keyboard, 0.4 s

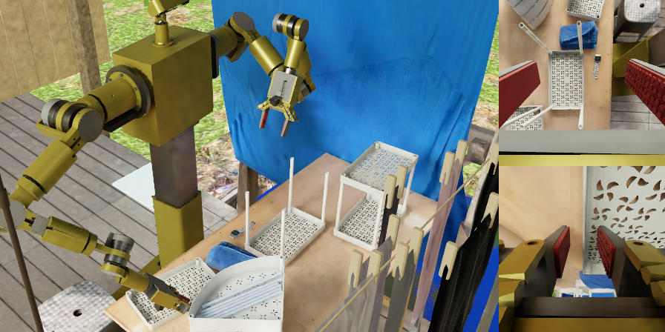R -191 1369 1233, 51 79 36, -59 1 81, 28. L 77 984 1641, -26 91 -34, -78 1 62, 80. Camera 1401, 0 56 83, 100 0 0

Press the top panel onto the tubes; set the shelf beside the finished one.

R> a1 f7 x28 L> z3
